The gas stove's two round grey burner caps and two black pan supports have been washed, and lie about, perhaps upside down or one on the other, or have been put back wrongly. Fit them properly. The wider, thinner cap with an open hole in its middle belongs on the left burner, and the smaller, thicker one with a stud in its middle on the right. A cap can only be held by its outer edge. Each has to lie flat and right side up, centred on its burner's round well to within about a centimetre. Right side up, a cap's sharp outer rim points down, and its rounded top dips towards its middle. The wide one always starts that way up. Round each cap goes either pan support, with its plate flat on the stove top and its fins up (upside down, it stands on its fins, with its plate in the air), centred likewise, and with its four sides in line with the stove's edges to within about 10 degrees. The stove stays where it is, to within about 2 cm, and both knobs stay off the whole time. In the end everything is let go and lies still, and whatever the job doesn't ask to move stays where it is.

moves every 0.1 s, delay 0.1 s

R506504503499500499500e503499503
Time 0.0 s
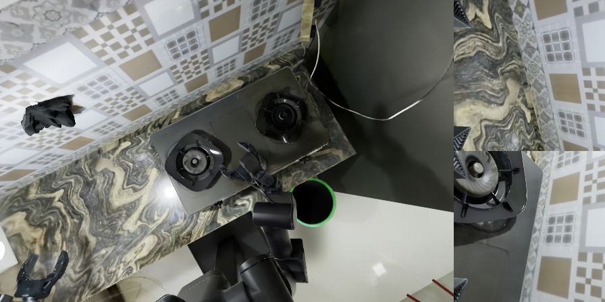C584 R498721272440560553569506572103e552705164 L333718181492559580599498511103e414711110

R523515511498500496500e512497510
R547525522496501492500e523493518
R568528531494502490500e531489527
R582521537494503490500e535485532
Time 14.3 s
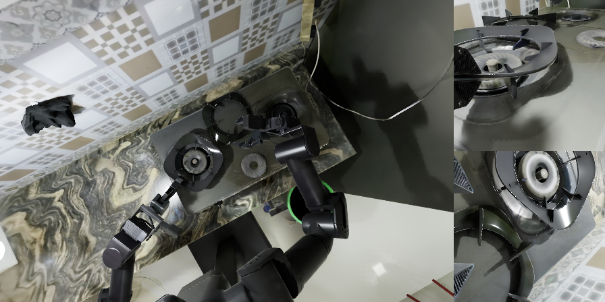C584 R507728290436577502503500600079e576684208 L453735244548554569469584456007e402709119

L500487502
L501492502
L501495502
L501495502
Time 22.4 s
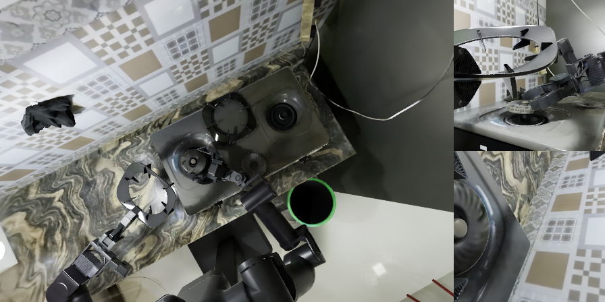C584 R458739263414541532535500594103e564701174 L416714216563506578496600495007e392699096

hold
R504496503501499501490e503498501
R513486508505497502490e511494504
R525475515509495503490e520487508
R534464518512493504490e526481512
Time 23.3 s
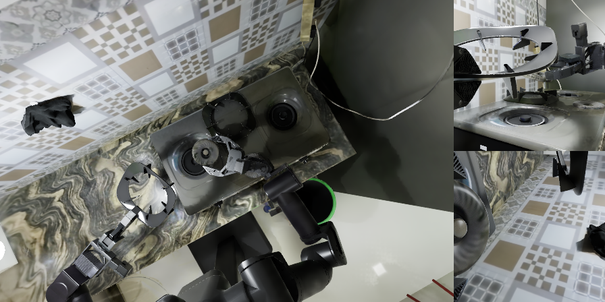C584 R475714271406524525519477595103e577690181 L416714216563506578496600495007e392699096

R517475505508495500490e511487508
R508491503503499500490e504495503
R502500501
R501502501
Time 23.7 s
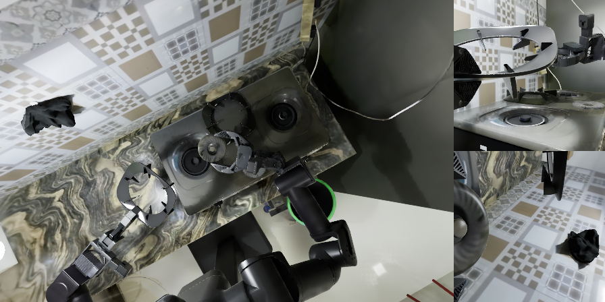C584 R481704273404521521513467593103e582686184 L416714216563506578496600495007e392699096

hold
hold
R515507515498506500490e499502497
R558523550493521499490e496505489
R617545580486539499490e493509480
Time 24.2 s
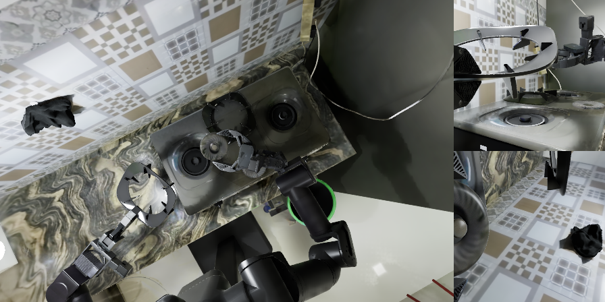C584 R486707278406521527520469593103e581686183 L416714216563506578496600495007e392699096

R588534553489528499490e495506485
R612542539487532501490e494506482
R656556531483543503490e490508476
R618547516487532501490e493505482
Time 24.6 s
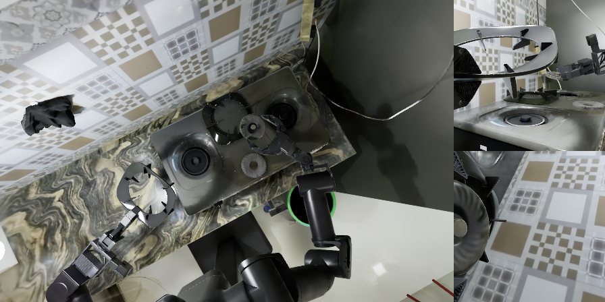C584 R532724301429530564563486576103e579689176 L416714216563506578496600495007e392699096

R592536495490524503490e494504486
R577528492491521504490e495503489
R552522492494514502490e497502492
R510502498
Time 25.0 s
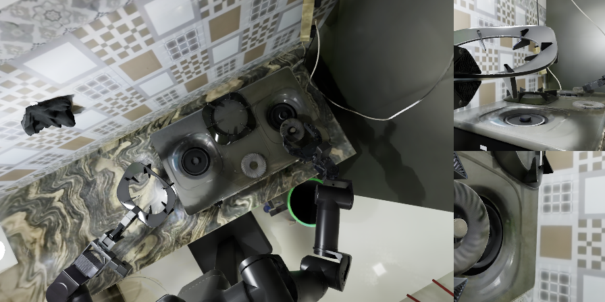C584 R570740300454539580586499550103e576691170 L416714216563506578496600495007e392699096

hold
hold
hold
R497501506
R494502513
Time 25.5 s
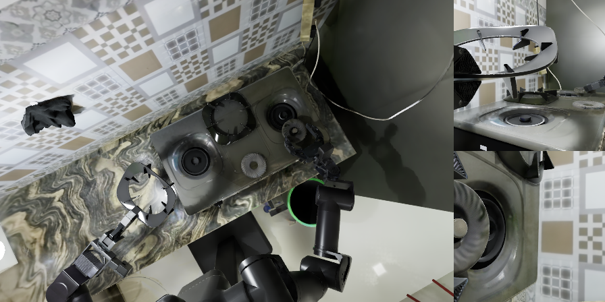C584 R571740300455539580587499549103e576691170 L416714216563506578496600495007e392699096

R487505523499499499490
R484506528
R483504527
R489503518
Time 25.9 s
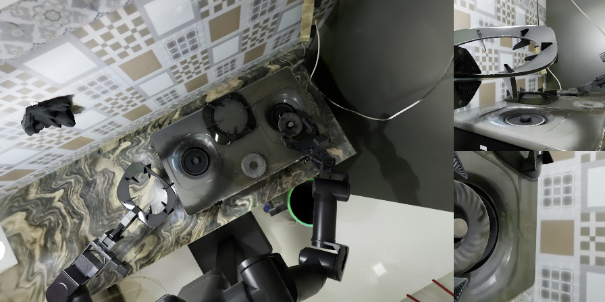C584 R567742309455540580587499550103e575692177 L416714216563506578496600495007e392699096

R491504514
R492505513
R492505513
R494504511500501499490
